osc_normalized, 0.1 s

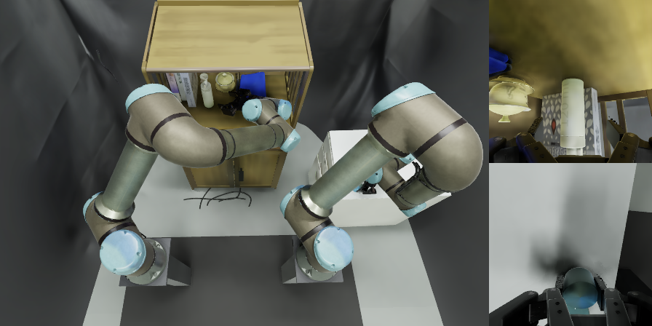R 323 -568 22, -1 17 -99, -100 -9 0, 39. L 654 29 237, 52 75 -42, -82 57 0, 78. Camera -138 -41 1168, 46 -1 -89, -2 -100 0

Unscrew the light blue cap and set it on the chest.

[0.000, 0.000, 0.000, 0.000, 0.000, 0.000, 0.85, 0.000, 0.000, 0.000, 0.000, 0.000, 0.000, -0.76]
